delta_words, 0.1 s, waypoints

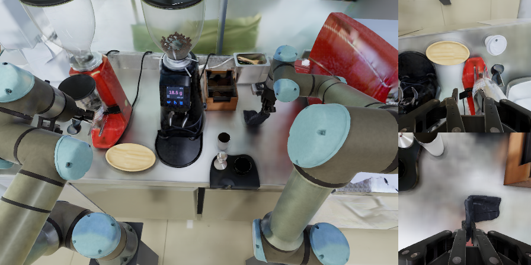R 310 812 658, 0 100 0, -12 0 99, 9. L -353 592 444, 0 91 42, -99 -7 14, 38. Camera 934, 2 83 55, 100 -2 0

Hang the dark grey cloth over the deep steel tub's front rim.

R up 20 away 30 tipaway 5 cw 1 tipleft 1 close 9 L down 1 tipaway 0 open 1
